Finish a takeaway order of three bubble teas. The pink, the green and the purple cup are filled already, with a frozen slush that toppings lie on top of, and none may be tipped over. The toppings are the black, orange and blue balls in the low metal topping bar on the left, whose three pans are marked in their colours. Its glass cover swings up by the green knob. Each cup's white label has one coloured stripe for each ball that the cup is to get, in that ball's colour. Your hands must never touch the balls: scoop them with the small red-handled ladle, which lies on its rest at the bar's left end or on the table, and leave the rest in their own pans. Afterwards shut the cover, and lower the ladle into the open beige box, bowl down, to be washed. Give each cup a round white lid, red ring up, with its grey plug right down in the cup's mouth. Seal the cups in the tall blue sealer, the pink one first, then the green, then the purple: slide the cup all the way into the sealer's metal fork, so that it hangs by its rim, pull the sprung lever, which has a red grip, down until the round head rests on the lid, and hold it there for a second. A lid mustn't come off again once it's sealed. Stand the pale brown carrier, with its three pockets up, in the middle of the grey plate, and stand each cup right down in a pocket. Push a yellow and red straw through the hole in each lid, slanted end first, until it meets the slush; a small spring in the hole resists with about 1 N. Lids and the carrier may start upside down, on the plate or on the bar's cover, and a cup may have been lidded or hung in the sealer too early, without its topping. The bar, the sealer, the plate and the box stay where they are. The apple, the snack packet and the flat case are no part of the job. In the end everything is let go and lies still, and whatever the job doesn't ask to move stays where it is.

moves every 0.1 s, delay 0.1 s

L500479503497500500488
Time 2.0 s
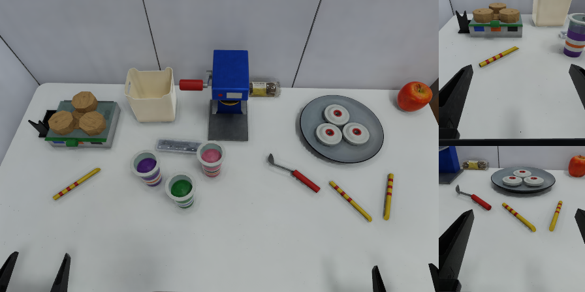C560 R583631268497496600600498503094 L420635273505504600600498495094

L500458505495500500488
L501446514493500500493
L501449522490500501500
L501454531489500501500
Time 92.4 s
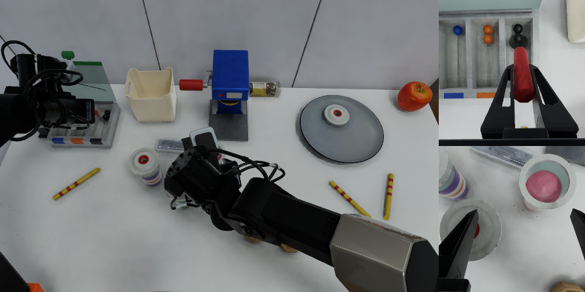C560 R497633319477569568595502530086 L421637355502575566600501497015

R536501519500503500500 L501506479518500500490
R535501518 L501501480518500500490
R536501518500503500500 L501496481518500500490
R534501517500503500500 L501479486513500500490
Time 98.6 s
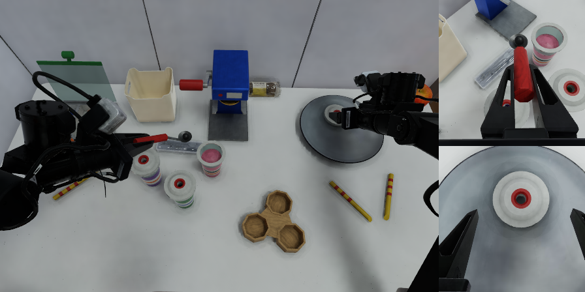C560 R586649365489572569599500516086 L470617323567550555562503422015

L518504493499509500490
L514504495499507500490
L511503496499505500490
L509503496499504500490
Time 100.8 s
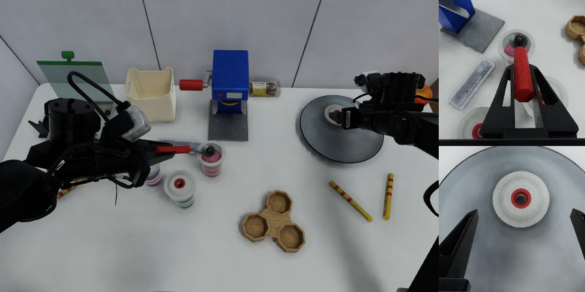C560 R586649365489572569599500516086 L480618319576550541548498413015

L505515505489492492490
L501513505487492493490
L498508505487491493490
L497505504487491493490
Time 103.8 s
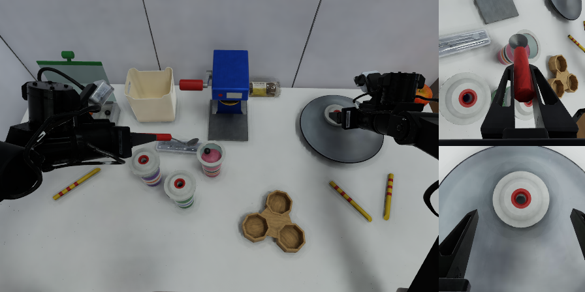C560 R586649365489572569599500516086 L467617327568557546573446458015

L466500514500494507490
L465501515500494507490
L465502515500493508490
L465503515500493509490
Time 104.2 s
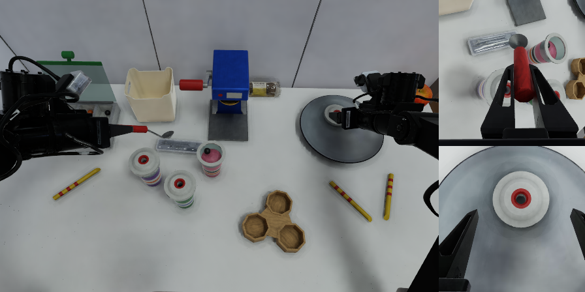C560 R586649365489572569599500516086 L453618332558563551581454464015

L466504514499493509490
L465504514499492509490
L465505514500492510490
L466506514500493511490
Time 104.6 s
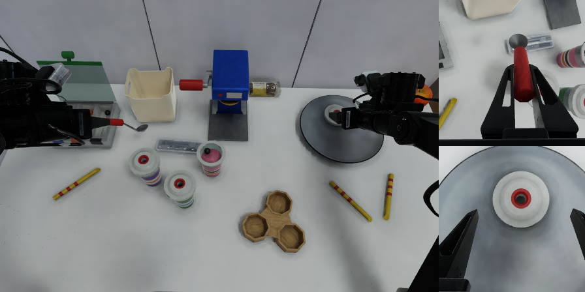C560 R586649365489572569599500516086 L440619337544570556590466472015

L467506513499493510490
L466506513499492510490
L466506514500492511490
L466506513500493511490
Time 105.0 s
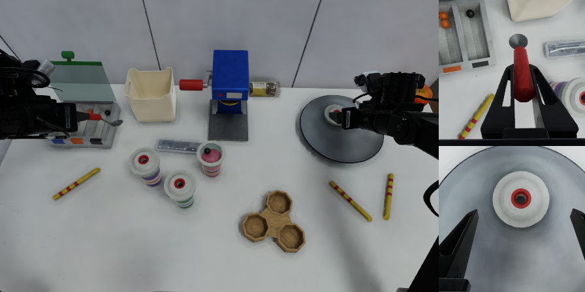C560 R586649365489572569599500516086 L427621342526576560596480482015

L466506513499493510490
L466507513499492510490
L468509514498493510490
L473510512497494508490
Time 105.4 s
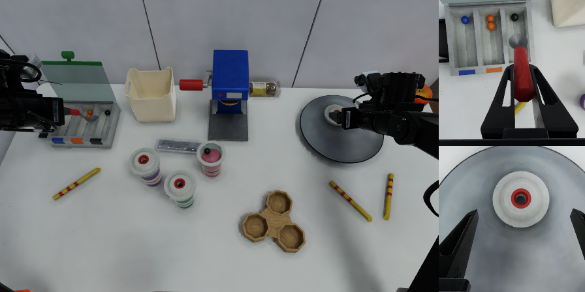C560 R586649365489572569599500516086 L414624347509579561600495492015

L481508510498496506490
L490513508495498503490
L496514507493499501490
L498515507493500501490
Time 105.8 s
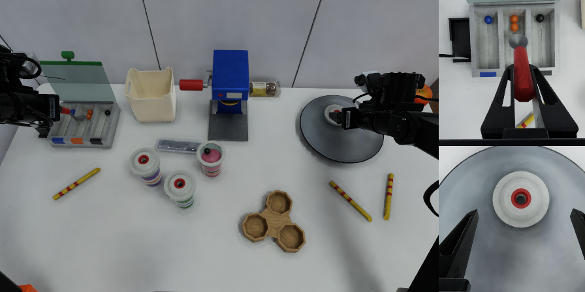C560 R586649365489572569599500516086 L410627350502583556600500496015

L498514506494500501490
L499512505495500501490
L500507504497500501490
L500506502
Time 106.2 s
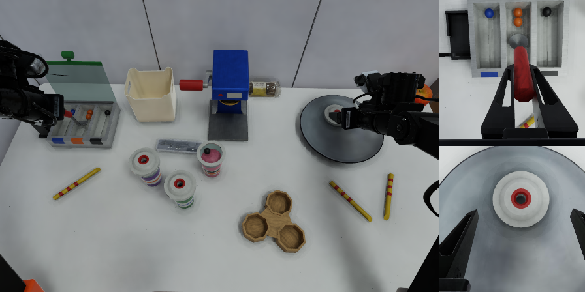C560 R586649365489572569599500516086 L409631352501586551600500497015

L500507501
L500508501499500500490
L500507501
L500504501
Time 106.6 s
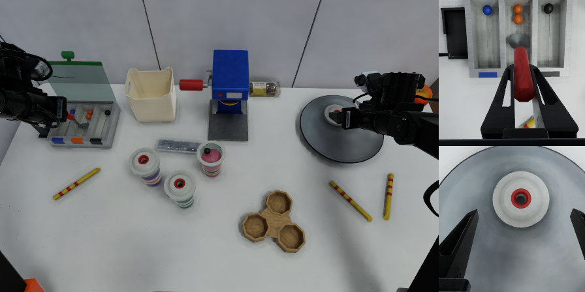C560 R586649365489572569599500516086 L409634352501587550600500497015

L500502500
hold
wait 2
L500502505
L500503509
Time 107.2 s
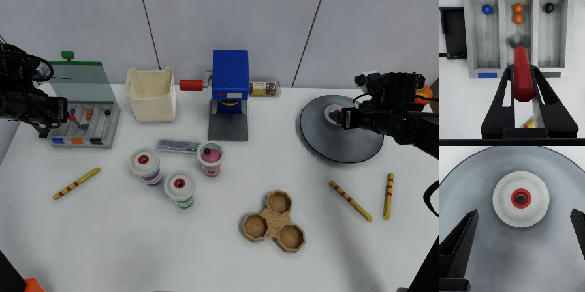C560 R586649365489572569599500516086 L409634352501587550600500497015

L500504511
L500503511
L500502510
L500502510
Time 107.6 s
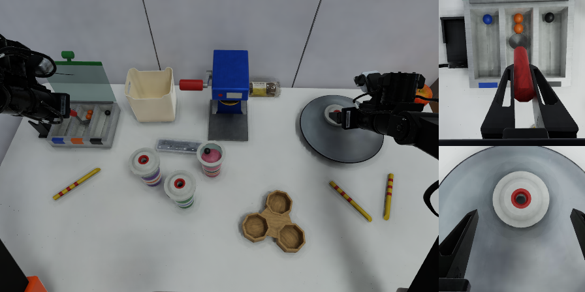C560 R586649365489572569599500516086 L409635356501586550600501496015

L500502510
L500502510
L499504500506500500490
L498506490513500500490
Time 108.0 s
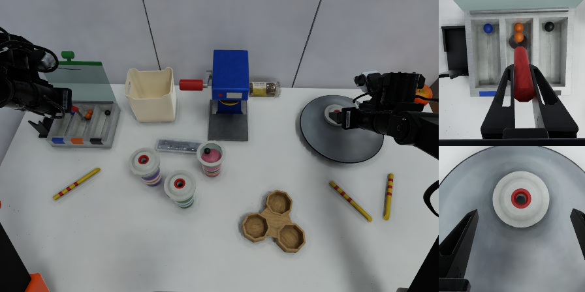C560 R586649365489572569599500516086 L409635359501585553600501496015

L498506482516500500490
L499506481518500500490
L499507481518500500490
L499506481519500500490
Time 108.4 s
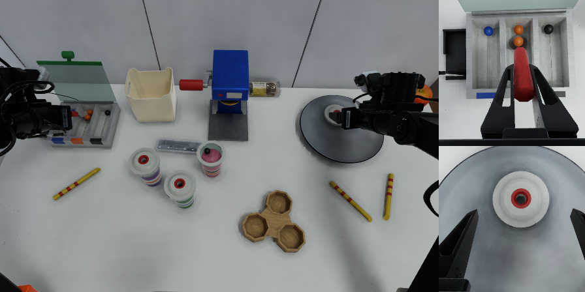C560 R586649365489572569599500516086 L409638353502570572600501496015

L499502481519499500490
L499497481518499500490
L500477486513500500490
L499460491508500500490
